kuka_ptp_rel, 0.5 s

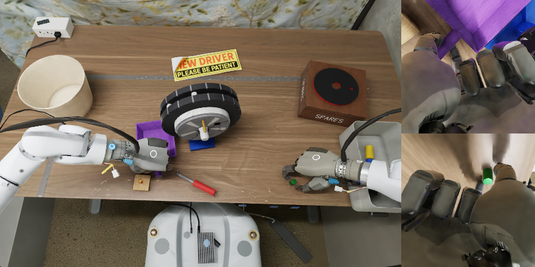R joints -70 -66 -4 -90 -39 54 11, 357 -288 14, -15 10 -98, -77 -64 5, 29, tips -36 -153 234, -33 -191 234, -9 -152 134, 12 -153 130, 32 -156 123. L joints 37 57 33 -105 73 -61 4, 398 141 39, 25 6 -97, 25 -97 0, 15, tips -50 156 225, -51 182 227, -23 155 128, -2 156 126, 18 165 120. Camera 163 4 823, 41 0 -91, 0 -100 0

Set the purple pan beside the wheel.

R: GRIP(32.4)
L: PTP_REL {A1 -1.88, A2 -0.34, A3 3.50, A4 0.02, A5 -0.54, A6 2.18, A7 -0.80}
L: GRIP(0.0)
